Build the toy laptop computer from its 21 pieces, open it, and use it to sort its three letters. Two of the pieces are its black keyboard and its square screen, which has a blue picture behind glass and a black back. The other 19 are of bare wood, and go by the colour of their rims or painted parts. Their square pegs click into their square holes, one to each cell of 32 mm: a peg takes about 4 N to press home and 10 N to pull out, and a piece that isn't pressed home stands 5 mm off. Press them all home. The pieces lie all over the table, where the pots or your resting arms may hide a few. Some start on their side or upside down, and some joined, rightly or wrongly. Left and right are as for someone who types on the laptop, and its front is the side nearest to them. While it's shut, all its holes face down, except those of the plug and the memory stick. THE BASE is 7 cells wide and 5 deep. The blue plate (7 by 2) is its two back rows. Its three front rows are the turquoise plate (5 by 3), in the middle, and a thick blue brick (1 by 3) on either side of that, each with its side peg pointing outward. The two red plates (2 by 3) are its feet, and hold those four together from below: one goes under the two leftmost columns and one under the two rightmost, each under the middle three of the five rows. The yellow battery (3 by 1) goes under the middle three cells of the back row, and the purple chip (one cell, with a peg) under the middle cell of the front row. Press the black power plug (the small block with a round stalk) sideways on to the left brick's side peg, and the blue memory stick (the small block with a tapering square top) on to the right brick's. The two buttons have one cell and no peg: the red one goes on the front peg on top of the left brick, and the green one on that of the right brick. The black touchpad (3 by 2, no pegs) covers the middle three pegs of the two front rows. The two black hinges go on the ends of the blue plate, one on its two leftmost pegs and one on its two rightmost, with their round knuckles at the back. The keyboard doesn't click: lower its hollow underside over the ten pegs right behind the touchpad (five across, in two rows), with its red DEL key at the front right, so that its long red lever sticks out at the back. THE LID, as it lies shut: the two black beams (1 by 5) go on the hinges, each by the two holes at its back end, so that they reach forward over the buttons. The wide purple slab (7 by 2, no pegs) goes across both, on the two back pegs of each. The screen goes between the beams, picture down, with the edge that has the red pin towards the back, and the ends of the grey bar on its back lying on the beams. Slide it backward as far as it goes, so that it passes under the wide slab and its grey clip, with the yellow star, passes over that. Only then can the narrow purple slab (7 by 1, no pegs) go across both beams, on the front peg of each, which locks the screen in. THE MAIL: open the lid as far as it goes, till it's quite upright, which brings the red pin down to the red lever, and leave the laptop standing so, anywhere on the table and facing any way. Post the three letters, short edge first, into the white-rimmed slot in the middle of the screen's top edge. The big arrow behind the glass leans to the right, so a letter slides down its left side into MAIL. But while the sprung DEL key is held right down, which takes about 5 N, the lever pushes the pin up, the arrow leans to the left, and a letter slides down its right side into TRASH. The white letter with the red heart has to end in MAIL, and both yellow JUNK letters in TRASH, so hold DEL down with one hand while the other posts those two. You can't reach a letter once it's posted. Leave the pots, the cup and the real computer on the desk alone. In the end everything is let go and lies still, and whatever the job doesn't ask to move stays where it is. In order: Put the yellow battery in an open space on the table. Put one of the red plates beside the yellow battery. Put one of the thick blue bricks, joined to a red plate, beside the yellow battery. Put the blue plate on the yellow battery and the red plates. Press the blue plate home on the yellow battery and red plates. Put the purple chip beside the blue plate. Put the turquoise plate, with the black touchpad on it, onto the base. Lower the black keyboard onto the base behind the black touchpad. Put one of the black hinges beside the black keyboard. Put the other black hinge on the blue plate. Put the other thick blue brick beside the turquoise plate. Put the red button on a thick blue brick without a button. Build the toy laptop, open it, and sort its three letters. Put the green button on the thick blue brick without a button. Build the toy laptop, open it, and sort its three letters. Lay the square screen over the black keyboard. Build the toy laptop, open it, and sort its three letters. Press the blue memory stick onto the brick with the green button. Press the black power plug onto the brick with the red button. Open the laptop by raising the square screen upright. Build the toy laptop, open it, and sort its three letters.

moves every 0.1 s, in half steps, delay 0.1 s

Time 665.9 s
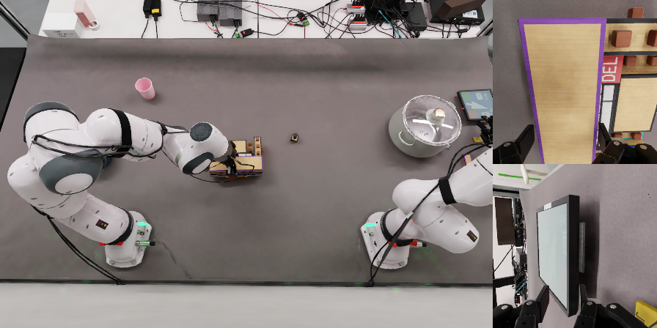C570 R761797409493550586504586450039e688675330 L487787352529596505496496600076e396646310

R512518522 L478446508506502500500
R510516524 L470458498500502504500
R508516524 L464468492496502506500
R508516522 L466476490496502506500
R508518524 L472482490496502504500
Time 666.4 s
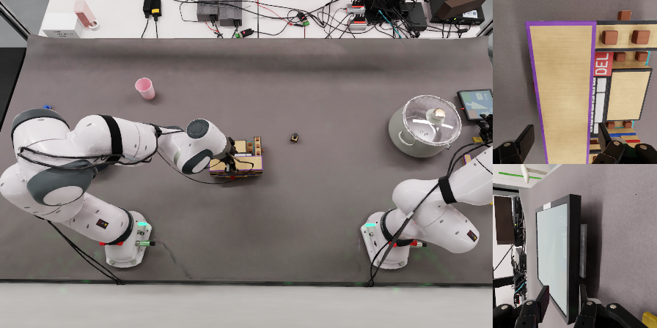C570 R761798412493550586505587450039e689677331 L485782352529596505496496600076e393644305

R508520524 L476488490496502504500
R510518522 L478490492
R508518522 L482488496
R508518522 L484486498
R508518522 L486484500
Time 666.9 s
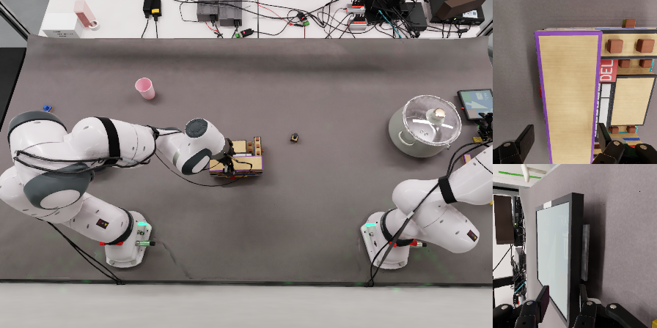C570 R761798414493550586506587450039e689677332 L484782351528596503496498600076e393643303

R506516520 L486484500
R508514518500504504500 L486484500
R508514514500504504500 L486484500
R510512512500504504500 L486484500
R510512512500504504500 L488484500
